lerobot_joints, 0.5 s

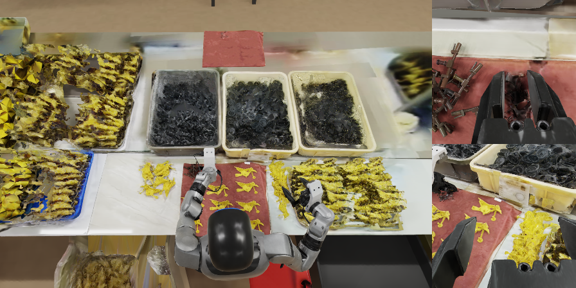R joints 9 -27 -51 -29 18 53 67, 242 -272 191, 87 40 -30, 39 -92 -8, 84. L joints -59 9 -37 56 -64 37 33, 424 54 13, 61 1 -80, 1 -100 0, 23. Camera -102 47 1148, 50 -3 -87, -7 -100 -1
{"right_j1.pos": 8.9, "right_j2.pos": -26.6, "right_j3.pos": -51.4, "right_j4.pos": -29.1, "right_j5.pos": 18.4, "right_j6.pos": 52.5, "right_j7.pos": 67.5, "right_grip.pos": 100, "left_j1.pos": -58.7, "left_j2.pos": 9.2, "left_j3.pos": -37.4, "left_j4.pos": 55.5, "left_j5.pos": -64.4, "left_j6.pos": 37.2, "left_j7.pos": 33.2, "left_grip.pos": 28}

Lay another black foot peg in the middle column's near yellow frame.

{"right_j1.pos": 8.9, "right_j2.pos": -26.6, "right_j3.pos": -51.4, "right_j4.pos": -29.1, "right_j5.pos": 18.4, "right_j6.pos": 52.5, "right_j7.pos": 67.5, "right_grip.pos": 100, "left_j1.pos": -58.9, "left_j2.pos": 8.9, "left_j3.pos": -37.9, "left_j4.pos": 56.5, "left_j5.pos": -64.4, "left_j6.pos": 37.3, "left_j7.pos": 33.1, "left_grip.pos": 15}
